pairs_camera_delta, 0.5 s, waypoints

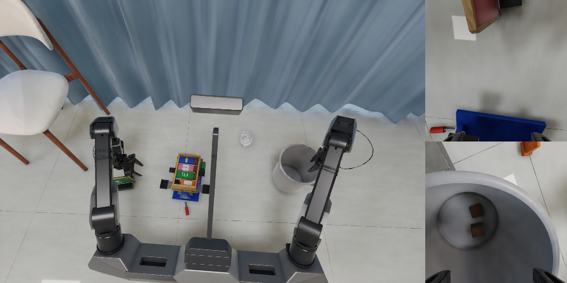R 485 118 1088, -28 54 80, -44 66 -60, 65. L -386 153 1183, 46 45 77, -5 -85 52, 55. Camera 1284, 2 -49 -87

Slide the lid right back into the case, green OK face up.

R: grip=-1 | L: position x=-169 y=+30 z=-5 rotation rx=+1.2 ry=-15.1 rz=+1.3 grip=+1
